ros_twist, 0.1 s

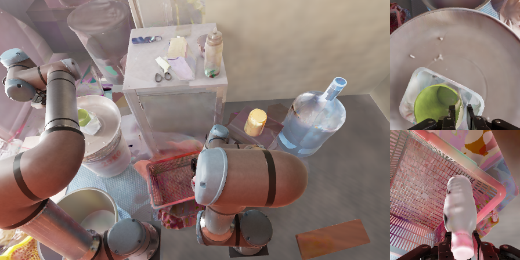R 270 -31 191, -35 36 -86, -70 -71 -2, 31. L 519 542 462, -1 -9 -100, 1 100 -9, 18. Camera -101 -24 1202, 55 -1 -83, -5 -100 -2

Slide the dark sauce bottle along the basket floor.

right_twist: {linear: {x: -0.001, y: -0.001, z: -0.011}, angular: {x: 0.00, y: 0.00, z: 0.00}}
right_gripper: {position: 0.000}
left_twist: {linear: {x: -0.003, y: -0.005, z: -0.057}, angular: {x: 0.00, y: 0.00, z: 0.00}}
left_gripper: {position: 0.018}
